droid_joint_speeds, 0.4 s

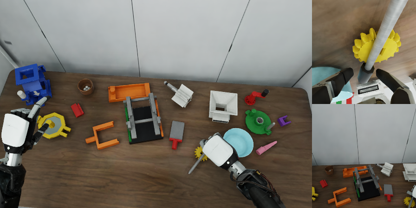R joints -13 -56 36 -12 -78 -5 -6, 410 -250 32, 57 -14 -81, 42 90 14, 36, tips -5 128 181, -7 182 178, -16 123 108, -30 128 112, -51 130 118. L joints 4 40 13 -27 35 -3 2, 406 321 246, 66 -46 -59, 54 -25 80, 98, tips 56 99 169, 52 221 158, 39 129 100, 54 131 101, 76 130 103. Camera 102 -56 1005, 44 4 -90, 8 -100 0

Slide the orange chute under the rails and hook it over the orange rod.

[0.01, -0.08, -0.06, -0.24, 0.09, 0.01, 0.20, 0.55, 0.000, 0.000, 0.000, 0.000, 0.000, 0.000, 0.000, 0.000, 0.000, 0.000, 0.000, 0.000, 0.000, 0.000, 0.000, 0.00, 0.00, 0.00, 0.00, 0.00, 0.00, 0.00, 0.00, 0.000, 0.000, 0.000, 0.000, 0.000, 0.000, 0.000, 0.000, 0.000, 0.000, 0.000, 0.000, 0.000, 0.000, 0.000]
